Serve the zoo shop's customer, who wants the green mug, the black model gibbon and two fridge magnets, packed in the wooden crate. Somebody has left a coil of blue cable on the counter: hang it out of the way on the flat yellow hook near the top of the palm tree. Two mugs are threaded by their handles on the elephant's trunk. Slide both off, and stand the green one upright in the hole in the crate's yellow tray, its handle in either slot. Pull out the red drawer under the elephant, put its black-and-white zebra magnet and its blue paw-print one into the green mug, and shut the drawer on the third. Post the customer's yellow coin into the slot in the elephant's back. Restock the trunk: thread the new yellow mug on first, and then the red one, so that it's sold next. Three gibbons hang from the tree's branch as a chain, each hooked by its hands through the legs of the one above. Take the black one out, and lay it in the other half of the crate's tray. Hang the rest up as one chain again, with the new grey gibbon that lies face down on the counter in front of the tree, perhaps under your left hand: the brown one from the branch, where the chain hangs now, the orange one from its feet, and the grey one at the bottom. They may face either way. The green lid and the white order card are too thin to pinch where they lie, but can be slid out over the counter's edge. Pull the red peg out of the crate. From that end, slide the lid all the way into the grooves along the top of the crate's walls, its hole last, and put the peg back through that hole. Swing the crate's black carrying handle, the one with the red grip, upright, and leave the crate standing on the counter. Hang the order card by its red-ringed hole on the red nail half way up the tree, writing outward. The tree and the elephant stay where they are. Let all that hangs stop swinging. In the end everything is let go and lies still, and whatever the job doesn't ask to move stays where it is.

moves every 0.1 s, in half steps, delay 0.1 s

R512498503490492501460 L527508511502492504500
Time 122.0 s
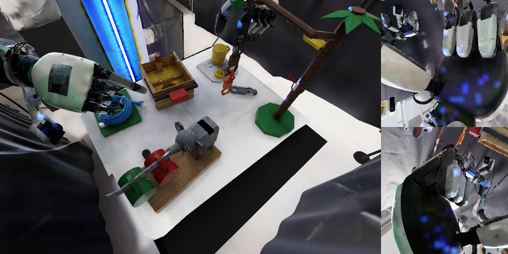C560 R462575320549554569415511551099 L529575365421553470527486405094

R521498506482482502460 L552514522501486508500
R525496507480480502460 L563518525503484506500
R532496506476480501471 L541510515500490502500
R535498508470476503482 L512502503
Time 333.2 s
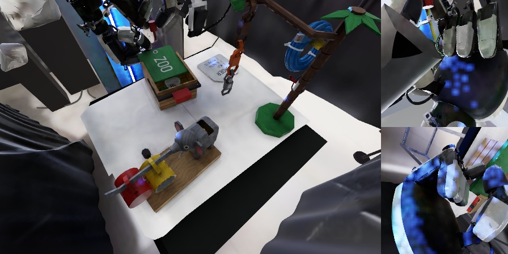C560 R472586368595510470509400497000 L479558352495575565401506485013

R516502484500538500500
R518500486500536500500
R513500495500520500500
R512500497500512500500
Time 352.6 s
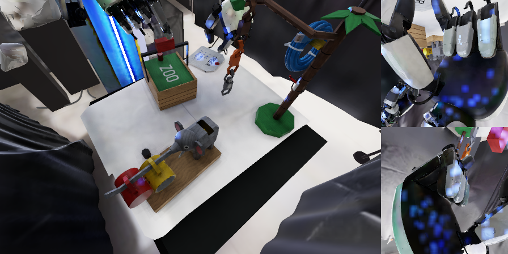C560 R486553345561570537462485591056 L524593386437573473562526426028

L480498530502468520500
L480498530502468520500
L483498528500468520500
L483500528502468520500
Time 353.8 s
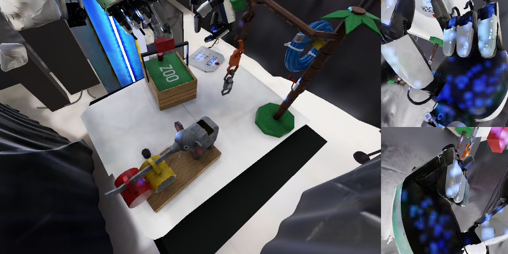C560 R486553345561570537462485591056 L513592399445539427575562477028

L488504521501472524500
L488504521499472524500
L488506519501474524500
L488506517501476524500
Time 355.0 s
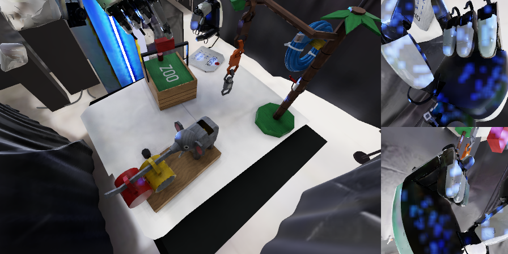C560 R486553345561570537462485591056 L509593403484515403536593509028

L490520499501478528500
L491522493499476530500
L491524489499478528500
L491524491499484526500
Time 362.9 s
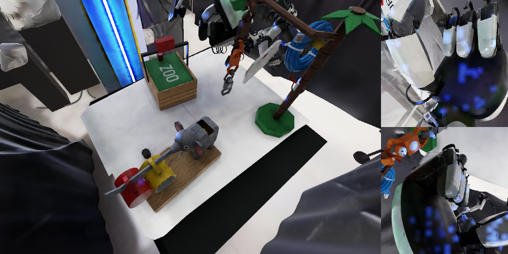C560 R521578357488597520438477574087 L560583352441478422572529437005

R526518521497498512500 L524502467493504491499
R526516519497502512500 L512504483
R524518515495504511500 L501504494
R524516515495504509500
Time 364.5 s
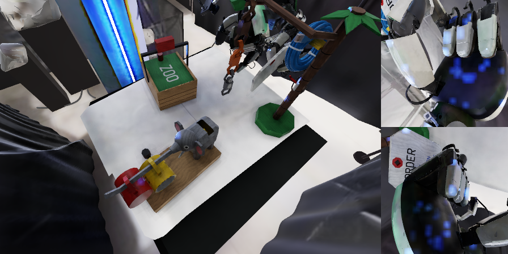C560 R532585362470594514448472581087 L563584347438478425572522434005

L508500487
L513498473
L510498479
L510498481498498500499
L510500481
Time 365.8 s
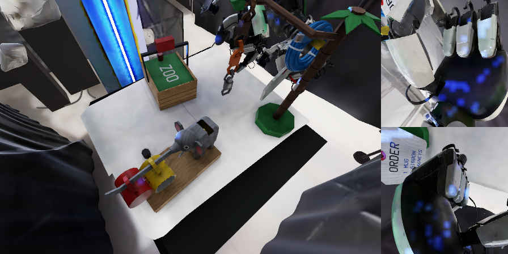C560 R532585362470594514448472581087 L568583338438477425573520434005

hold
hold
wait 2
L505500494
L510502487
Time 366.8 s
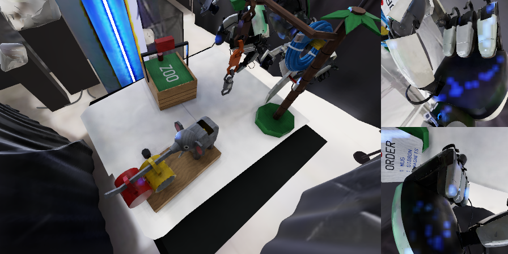C560 R532585362470594514448472581087 L570583335438477425573520434005

L506504487
L508504487
L506506487
L506504487
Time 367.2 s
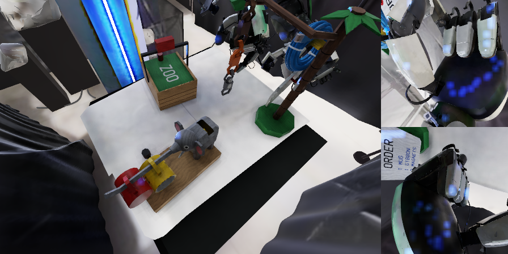C560 R532585362470594514448472581087 L571584333438477425573520434005

L503502490
L502502496
hold
hold
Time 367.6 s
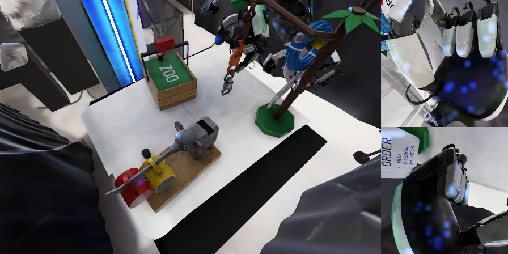C560 R532585362470594514448472581087 L571584332438477425573520434005

hold
hold
L500500502500500500527
L500500500500500500527
L500500500500500500520
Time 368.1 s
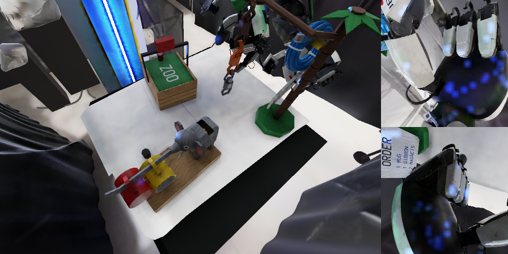C560 R532585362470594514448472581087 L571584331438477425573520434010

L500502500500500500513
L500500500500500500508
L500500500500500500506
L498500500500500500505
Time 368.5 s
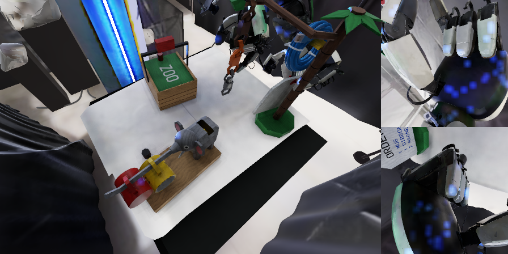C560 R532585362470594514448472581087 L571584331439477425573520434022

L498502500500500500505
L500500500
hold
hold
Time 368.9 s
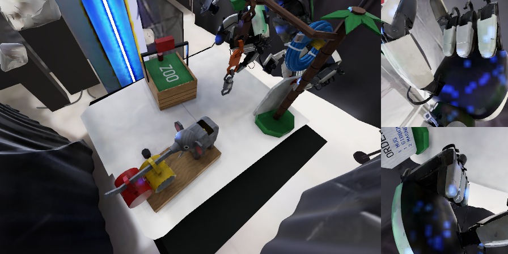C560 R532585362470594514448472581087 L572584331439477424573520435023

L507510513
L515518524
L521526531
L521524529
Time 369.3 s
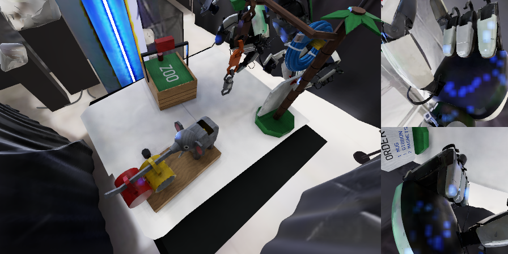C560 R532585362470594514448472581087 L573585334439476425573520435023

L519520530
L516520532
L507514541
L497506544
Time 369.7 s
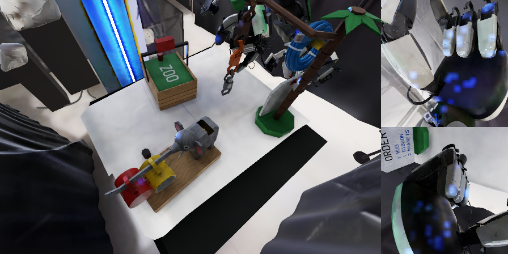C560 R532585362470594514448472581087 L577588340439476424573520435023

L495500540
L494496532
L497496526
L497496522
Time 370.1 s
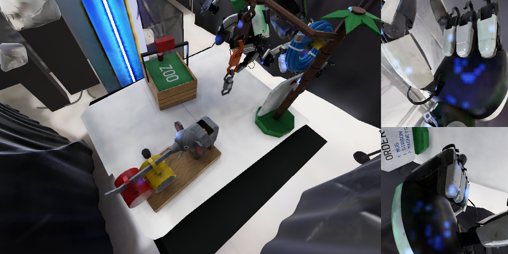C560 R532585362470594514448472581087 L576589347439476424573520435023

L498500520
L498500518
L498500516
L498498516
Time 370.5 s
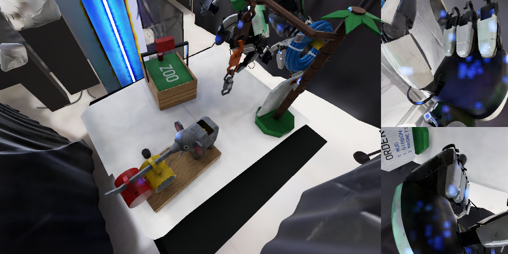C560 R532585362470594514448472581087 L576589350439476425573520435023

L498498514
L499498508
hold
hold
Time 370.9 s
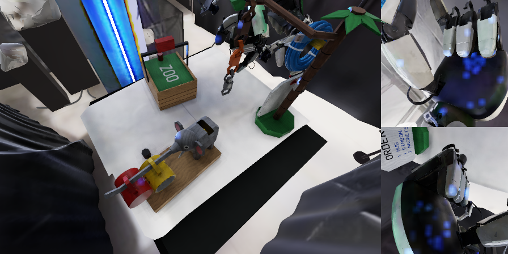C560 R532585362470594514448472581087 L575589352439476425573520435023

hold
R504470498510498497500 L502494514500500498540
R510440497521498494500 L501488528500500498540
R515418490523500491500 L502484534500500500540
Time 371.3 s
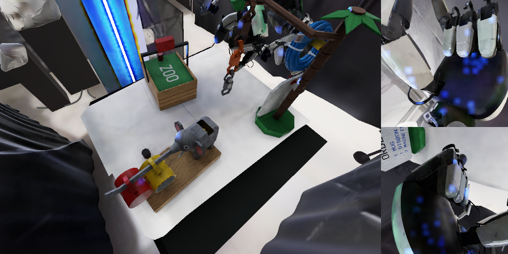C560 R531584364469593519447467578087 L575588354439477425573519435039

R514436483513500489500 L503486525500500500531
R510442483515500492500 L503486525500500500522
R507440493521498494500 L501482528500500500514
R511428493523500493500 L500482532500500500509
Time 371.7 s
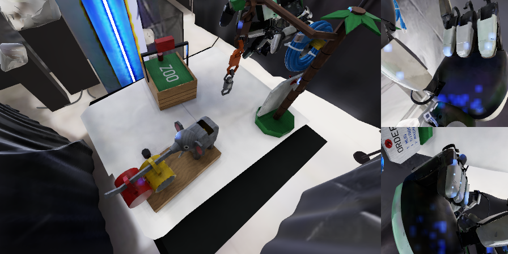C560 R533571362473591530445460573087 L575586359439477425573519435069

R512438487515500492500 L501484524500500500506
R510450487513500493500 L503492512500500500505
R505462494513500495500 L500496502
R506464497513502495500 L500500500
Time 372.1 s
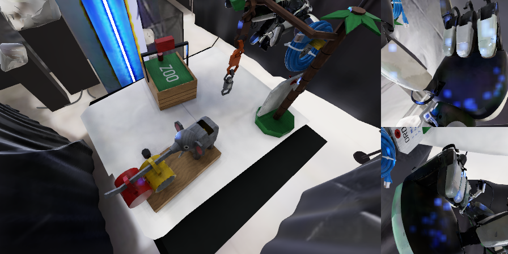C560 R535560362477588541442453567087 L576584363438477425573519435072

R507466493509500495500
R507470493506500497500
R505478494506500497500
R504480496506502497500
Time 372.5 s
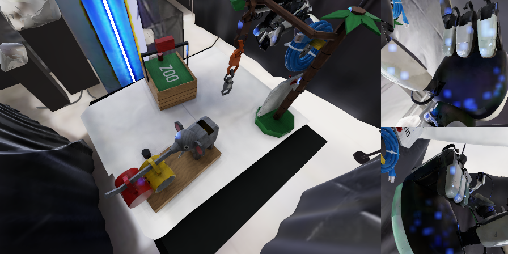C560 R536555362478586545441451565087 L576584363439477425573519435073

R502482496
R503482494504500498500
R503482494504500498500
R502488496
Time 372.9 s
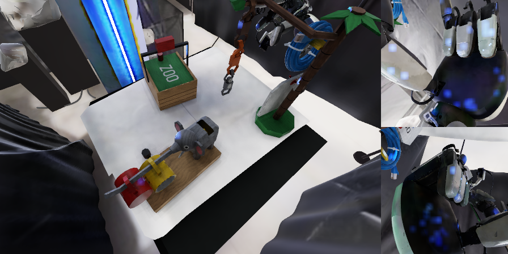C560 R536552362479585548441450563087 L576584363439477425573519435073

R502492496
R500496498
hold
hold
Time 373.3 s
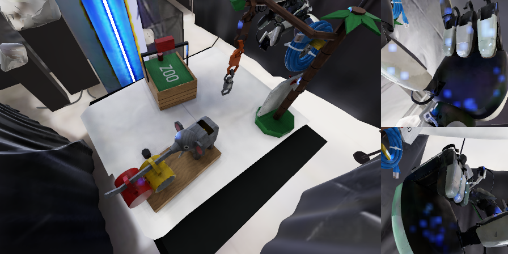C560 R537551361480585549441450563087 L576584363439477425573519435073

hold
hold
hold
hold
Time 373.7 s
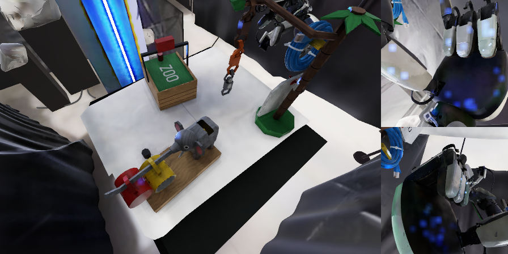C560 R537550361480585549441450563087 L576584363439477425573519435073

hold
hold
hold
hold
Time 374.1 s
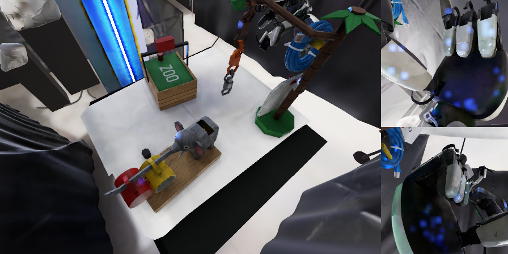C560 R537550361480585549441450563088 L576584363439477425573519435073

hold
hold
hold
hold
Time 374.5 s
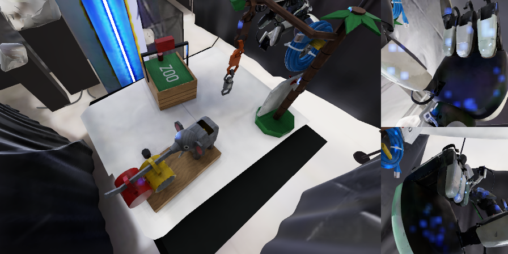C560 R537550361480585549441450563088 L576584363439477425573519435073

done
